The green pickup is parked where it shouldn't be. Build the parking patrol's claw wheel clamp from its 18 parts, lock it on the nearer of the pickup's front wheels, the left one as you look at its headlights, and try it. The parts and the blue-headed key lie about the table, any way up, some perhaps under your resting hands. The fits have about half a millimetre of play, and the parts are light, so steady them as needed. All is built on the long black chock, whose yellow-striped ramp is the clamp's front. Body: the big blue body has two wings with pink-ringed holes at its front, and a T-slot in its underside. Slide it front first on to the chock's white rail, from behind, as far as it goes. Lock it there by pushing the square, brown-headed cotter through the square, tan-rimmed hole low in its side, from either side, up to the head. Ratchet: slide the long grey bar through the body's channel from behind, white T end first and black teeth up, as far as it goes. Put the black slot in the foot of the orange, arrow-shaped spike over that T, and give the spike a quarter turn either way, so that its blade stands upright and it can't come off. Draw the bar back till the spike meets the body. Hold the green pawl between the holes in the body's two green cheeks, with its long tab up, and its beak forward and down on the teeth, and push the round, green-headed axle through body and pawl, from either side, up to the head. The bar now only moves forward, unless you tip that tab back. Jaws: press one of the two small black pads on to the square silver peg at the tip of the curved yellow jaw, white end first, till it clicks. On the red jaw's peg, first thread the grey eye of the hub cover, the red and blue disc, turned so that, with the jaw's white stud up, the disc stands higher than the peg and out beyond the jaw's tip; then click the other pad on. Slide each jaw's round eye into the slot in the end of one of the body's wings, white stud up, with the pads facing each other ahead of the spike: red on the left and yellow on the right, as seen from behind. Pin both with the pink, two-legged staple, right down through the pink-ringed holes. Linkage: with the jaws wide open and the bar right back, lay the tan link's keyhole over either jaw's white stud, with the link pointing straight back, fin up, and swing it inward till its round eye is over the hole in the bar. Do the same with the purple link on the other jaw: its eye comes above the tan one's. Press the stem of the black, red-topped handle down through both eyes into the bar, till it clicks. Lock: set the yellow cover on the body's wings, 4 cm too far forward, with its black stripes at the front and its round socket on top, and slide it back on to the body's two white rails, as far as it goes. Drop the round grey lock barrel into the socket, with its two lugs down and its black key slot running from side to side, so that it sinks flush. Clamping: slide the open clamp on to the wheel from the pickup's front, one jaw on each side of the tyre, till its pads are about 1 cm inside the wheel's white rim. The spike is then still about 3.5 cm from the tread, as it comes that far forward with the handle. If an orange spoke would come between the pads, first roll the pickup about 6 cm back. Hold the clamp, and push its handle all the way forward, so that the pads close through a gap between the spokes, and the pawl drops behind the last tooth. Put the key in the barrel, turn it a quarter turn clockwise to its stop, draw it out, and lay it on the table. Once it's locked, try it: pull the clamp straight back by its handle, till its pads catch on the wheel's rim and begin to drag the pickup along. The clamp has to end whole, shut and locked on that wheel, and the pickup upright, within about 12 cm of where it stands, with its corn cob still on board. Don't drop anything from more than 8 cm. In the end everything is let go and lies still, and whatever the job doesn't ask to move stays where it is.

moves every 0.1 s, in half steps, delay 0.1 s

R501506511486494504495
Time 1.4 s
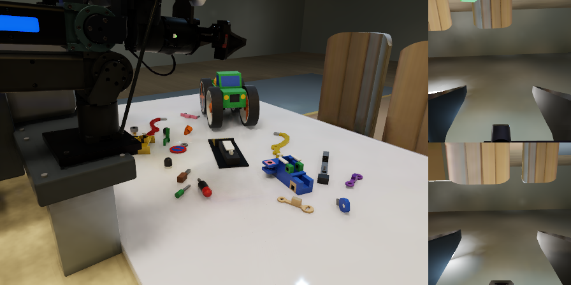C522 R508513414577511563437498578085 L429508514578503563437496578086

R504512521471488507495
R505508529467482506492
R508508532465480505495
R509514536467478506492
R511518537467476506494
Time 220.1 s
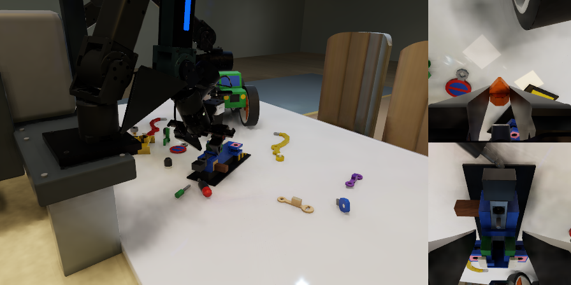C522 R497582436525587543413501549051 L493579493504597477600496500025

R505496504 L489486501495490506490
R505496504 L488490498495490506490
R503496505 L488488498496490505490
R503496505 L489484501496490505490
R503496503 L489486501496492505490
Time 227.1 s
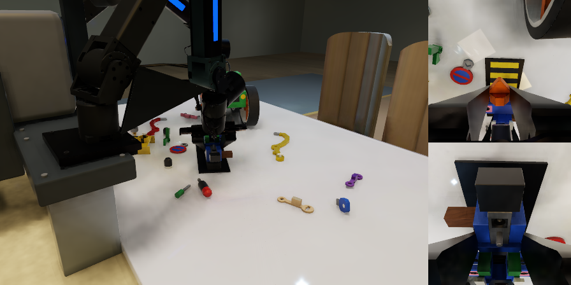C522 R499588455496587549401502488040 L491571496505597475599499515025

R488498508502492504490
R488498506503494503490
R488498506503494503490
R489496507503494503490
R489496507502494504490
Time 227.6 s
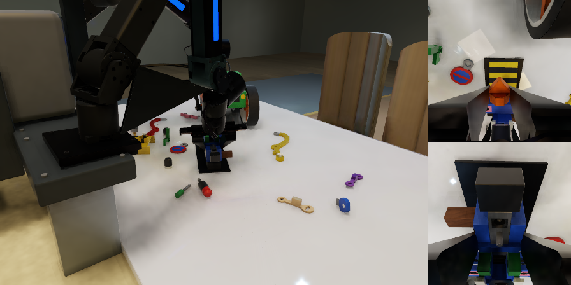C522 R499588455495587549401502487040 L491571496505597475599499515025

R488498506502494504490
R488498506503494503490
R488498506503494503490
R489496507503494503490
R489496507503494503490
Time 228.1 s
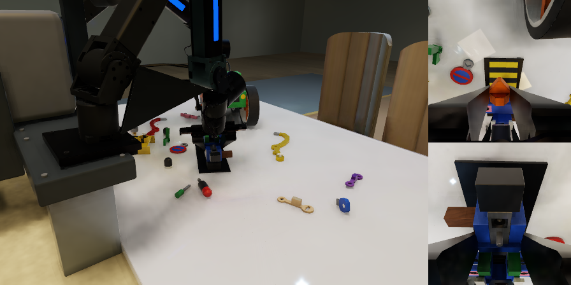C522 R499588455495587549401502487040 L491571496505597475599499515025

R488498506502494504514
R488498506502494504512
R488496506502496504508
R493496505
R495496503
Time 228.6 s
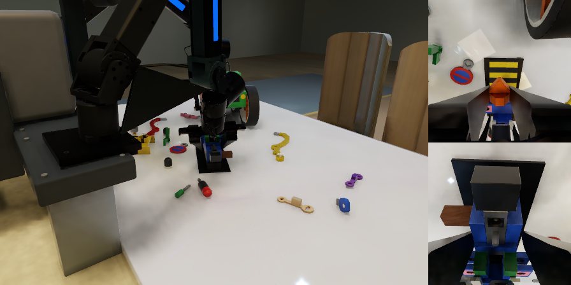C522 R498588455494587549401501485051 L491571496505597475599499515025

R495498503
R495496503
R496496505
R495496503
R495496503
R496496505
R495496503
R495496503
R495496503
R495496503
R496496505
R496498505
R497498503
R497498503
R499498504
R499498504
R497498503
R497498503
R497498503
R497498503
R497498503
R497498503
R505474491501500498500
R509452479500502497500
R511428470498504499486
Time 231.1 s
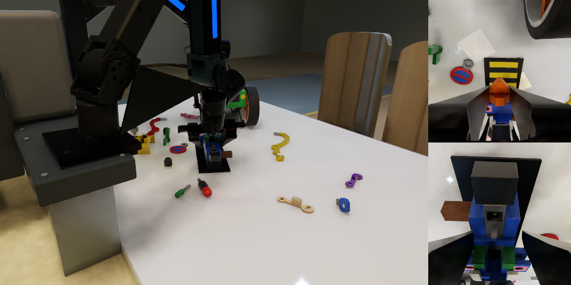C522 R498585454494586550401502485051 L491571496505597475599499515025

R510418465497504500486
R508460452497502500493
R504508444
R504528444
R509520464502498501500
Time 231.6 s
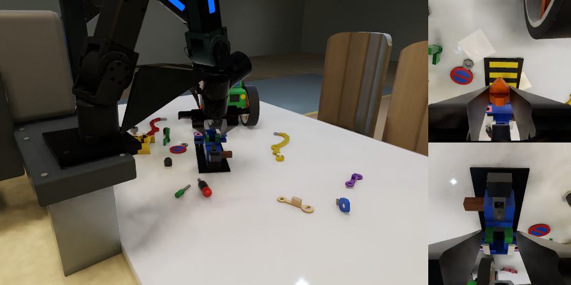C522 R500576444495587549401501488038 L491571496505597475599499515025

R509512476
R504512480
R502510481
R501510483
R503508487
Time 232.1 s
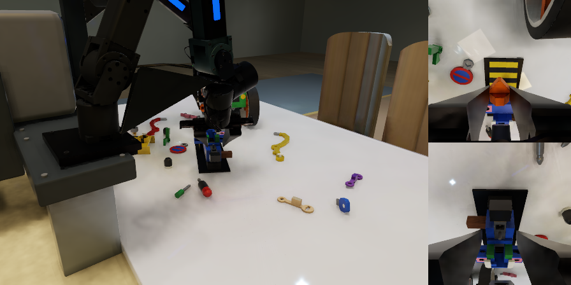C522 R501579438494586550401501487038 L491571496505597475599499515025

R502508488
R500510487
R501510486
R500506490
hold
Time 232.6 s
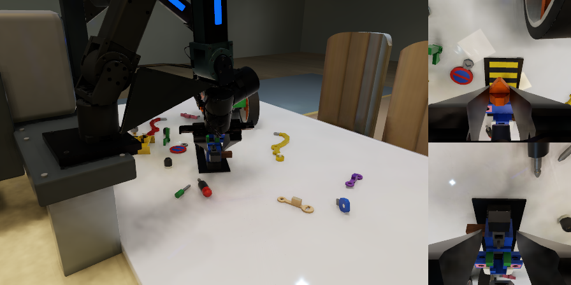C522 R501581436494586550401501487038 L491571496505597475599499515025

hold
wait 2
R499512504
R499522507
R500522510502502501500
R504516511
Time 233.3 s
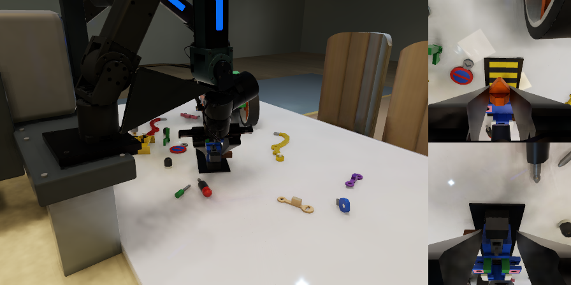C522 R500583436493586550401500486038 L491571496505597475599499515025

R504512511
R502512510
R502512510
R501512508
R501510508
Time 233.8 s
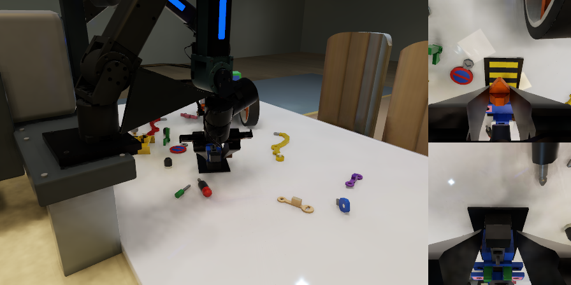C522 R500587438493586551401500487038 L491571496505597475599499515025

R502506504
R503502503
R504500501498502499475
R503500500498502499475
R503502500498502499487
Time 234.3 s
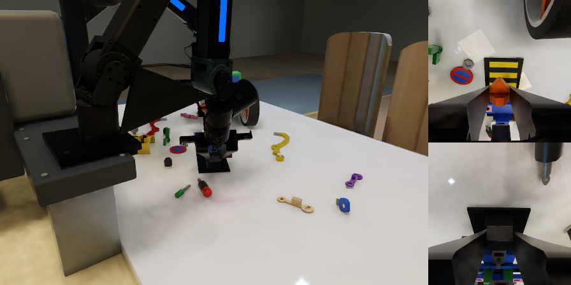C522 R500588438494586551401500487026 L491571496505597475599499515025

R503502500498502499488
R503502500498502499488
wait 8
R501500506
R498500512
R500500510
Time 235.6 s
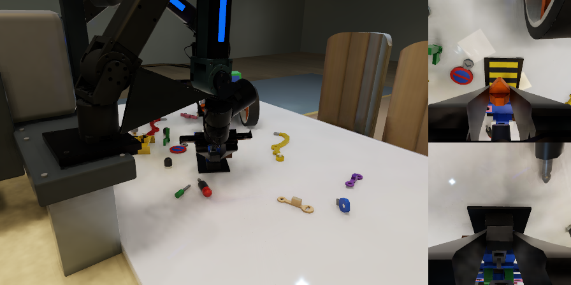C522 R500588439494586551401501488026 L491571496505597475599499515025

R500500510
R498500512
R498500512
R498500512
R500500513
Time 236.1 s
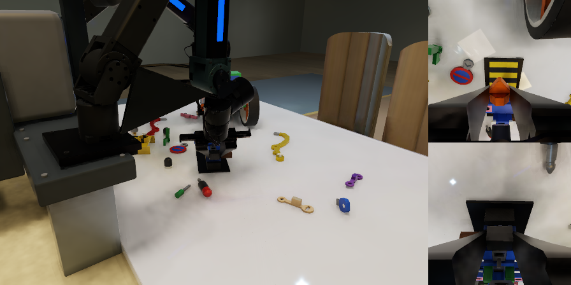C522 R500588442495586551401501488026 L491571496505597475599499515025

R498500512
R498500509
R499500504
hold
hold
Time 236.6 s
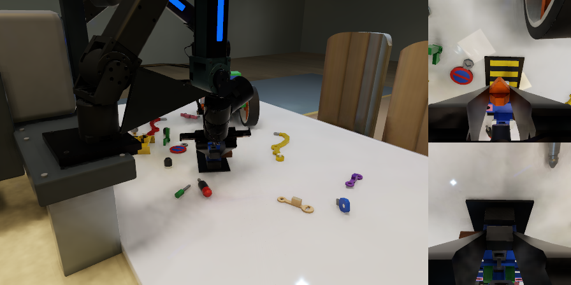C522 R500588443495586550401501488026 L491571496505597475599499515025

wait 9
L508518491
L514536483502502501490
L518548478503504500490
L517544483
L516536490504502498490
L512528494
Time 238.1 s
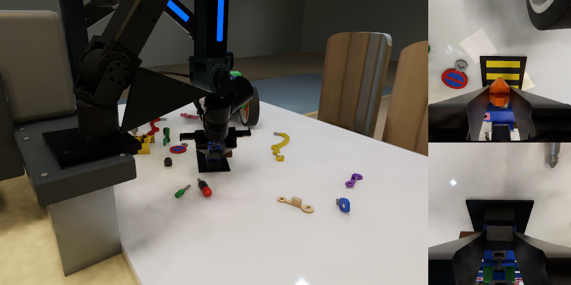C522 R500588443495586550401501488026 L493580492503597475599500513025

R497500503 L510520498504502498490
L506516499
L504516501
R499500504 L503516503
L502518501
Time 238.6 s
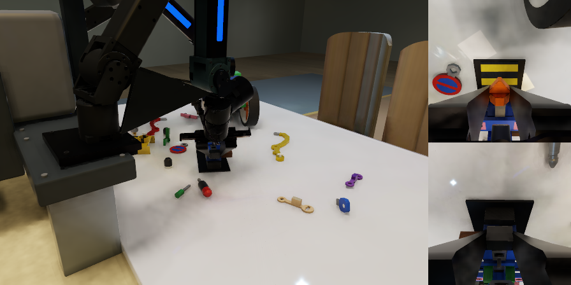C522 R500588443495586550401501489026 L495584490504597476599499512025

L502516501
L502516501
L503508503
L502504504
hold
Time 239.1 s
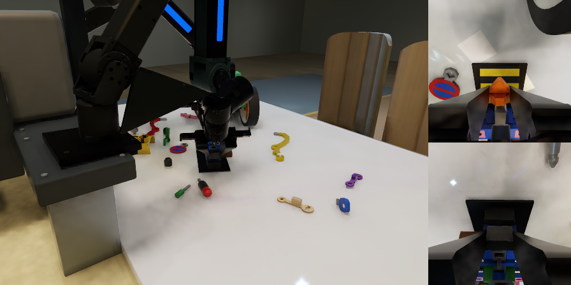C522 R500588443495586550401501489026 L495587490504597476599499512025

hold
hold
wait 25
L501500496
L502500488502500501490
L502500491
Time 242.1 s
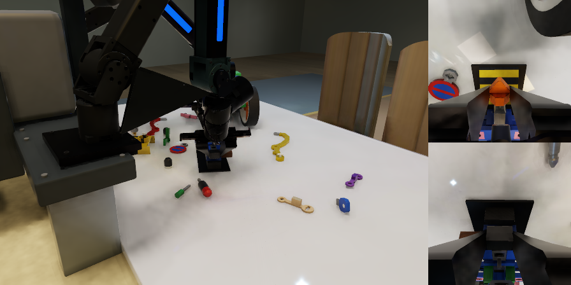C522 R500588443495586550401501489026 L495587490504597477599499512025

L499500494
hold
hold
hold
hold
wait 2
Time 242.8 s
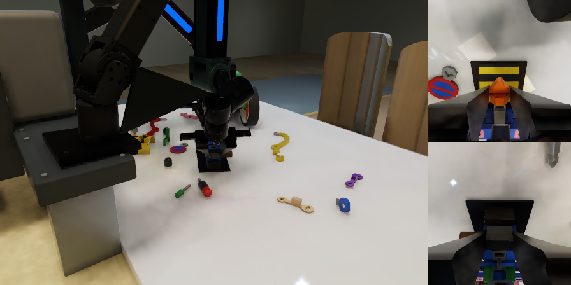C522 R500588443495586550401501489026 L495588489503597477599499512025

hold
hold
hold
hold
hold
L503500497
L502500494
L501500496
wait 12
L501500496
L502500491
L502500491
L502500491
